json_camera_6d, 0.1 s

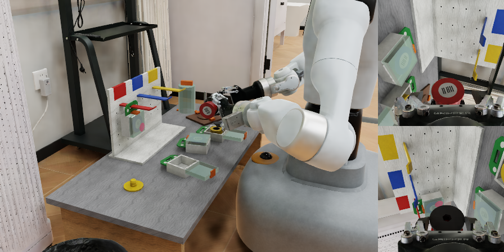R 84 -70 1370, -94 34 -9, 31 92 24, 60. L 73 -51 1319, -47 -6 88, -32 -92 -23, 83. Camera 877, 0 -92 -38
{"right": {"position": [0.084, -0.070, 1.370], "rotation": [-0.161, -0.195, 0.967, 0.309, 0.921, 0.237], "gripper": 0.060}, "left": {"position": [0.073, -0.051, 1.319], "rotation": [-0.823, 0.386, -0.416, -0.316, -0.921, -0.230], "gripper": 0.083}}

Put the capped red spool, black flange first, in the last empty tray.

{"right": {"position": [0.084, -0.070, 1.370], "rotation": [-0.162, -0.195, 0.967, 0.308, 0.921, 0.237], "gripper": 0.046}, "left": {"position": [0.067, -0.054, 1.332], "rotation": [-0.827, 0.381, -0.414, -0.310, -0.922, -0.231], "gripper": 0.083}}
